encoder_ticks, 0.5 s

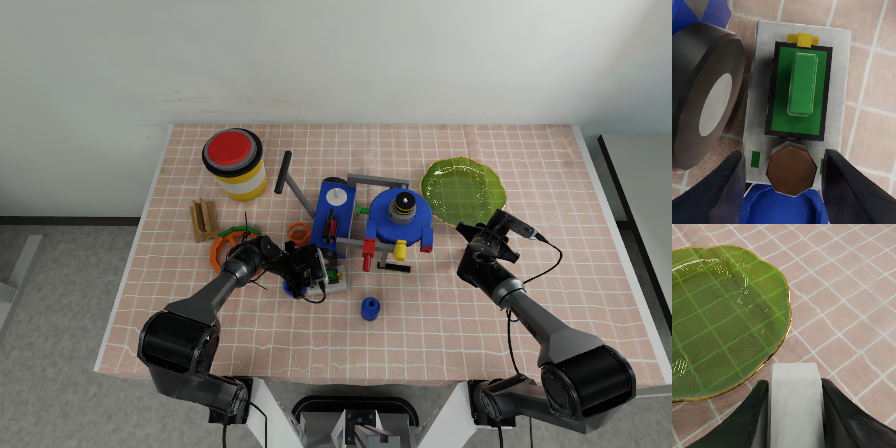R joints 21 84 -47 -65 45 100, 357 -317 150, 61 -45 -65, -59 -81 0, 25. L joints -15 93 -51 -36 43 86, 279 127 60, 9 -40 -91, -97 -22 0, 41. Camera -42 36 947, 47 2 -88, 1 -100 -2
2290,3005,1516,1310,2563,3189,25,1879,3108,1470,1636,2538,3028,41

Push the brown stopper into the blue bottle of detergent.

2297,3010,1520,1300,2561,3203,0,1873,3109,1478,1638,2529,3027,0
